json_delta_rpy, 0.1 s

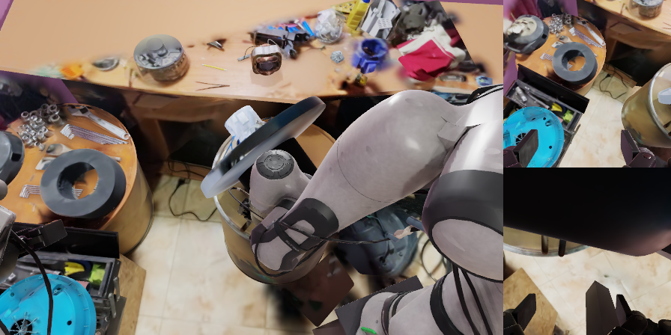R 314 -75 68, -7 5 -100, -83 -55 3, 89. L 349 330 434, 47 1 -88, 1 -100 -1, 89. Camera 90 44 998, 40 -15 -90, -35 -94 0

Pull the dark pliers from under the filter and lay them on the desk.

{"right": {"position": {"x": 3.9, "y": 4.0, "z": -10.6}, "rotation": {"roll": -2.0, "pitch": -0.7, "yaw": -0.5}}}
